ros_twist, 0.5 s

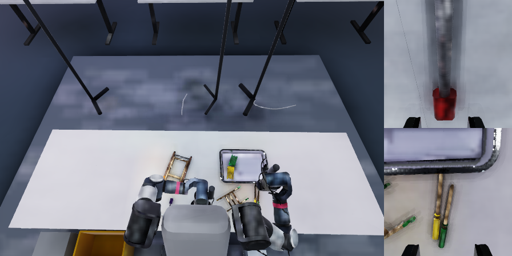R 238 -416 164, 10 -4 -99, -3 -100 4, 45. L 119 -32 32, -26 1 -97, -2 -100 0, 37. Camera -103 4 1400, 53 2 -85, 2 -100 -1

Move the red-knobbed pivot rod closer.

right_twist: {linear: {x: 0.000, y: 0.000, z: 0.000}, angular: {x: 0.00, y: 0.00, z: 0.00}}
right_gripper: {position: 0.045}
left_twist: {linear: {x: -0.001, y: -0.001, z: -0.014}, angular: {x: 0.00, y: 0.00, z: 0.00}}
left_gripper: {position: 0.038}
